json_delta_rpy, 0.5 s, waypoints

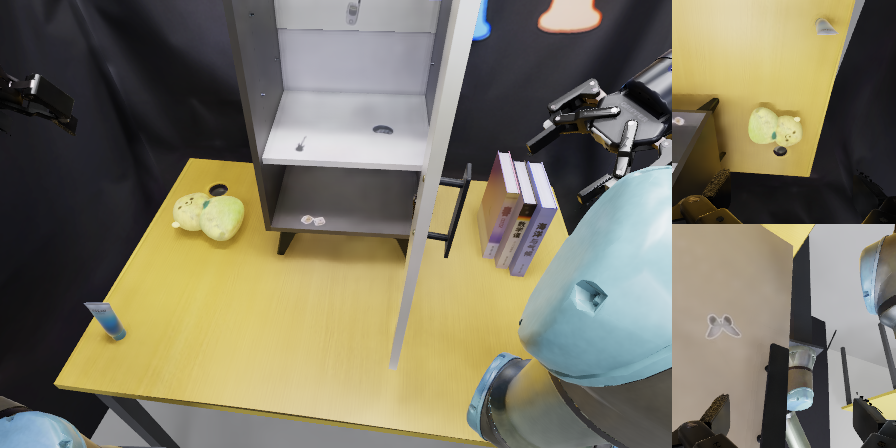R 277 -253 569, -24 75 -61, -93 -35 -6, 88. L 370 416 568, 47 -1 -88, 2 100 0, 88. Camera -119 -4 896, 69 2 -73, 2 -100 -1

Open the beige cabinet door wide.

{"right": {"position": {"x": 0.7, "y": -2.2, "z": 1.9}, "rotation": {"roll": 0.0, "pitch": 0.1, "yaw": -0.1}}, "left": {"position": {"x": 55.9, "y": -182.0, "z": -43.0}, "rotation": {"roll": -14.4, "pitch": 5.2, "yaw": -10.3}}}
